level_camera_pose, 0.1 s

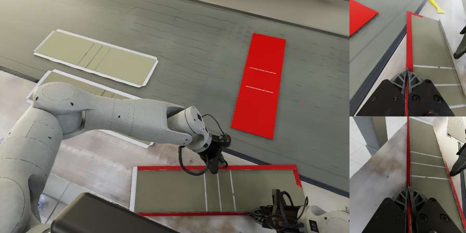R 228 749 78, -58 80 19, -1 -24 97, 0. L 171 758 238, 58 80 -19, 2 -24 -97, 0. Camera 771, 0 87 49, 100 0 0
R557687269442580519499476597000 L543689309558580481502476403000

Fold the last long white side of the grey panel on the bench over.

R557688272442579519499476597000 L542690309557580481501476403000
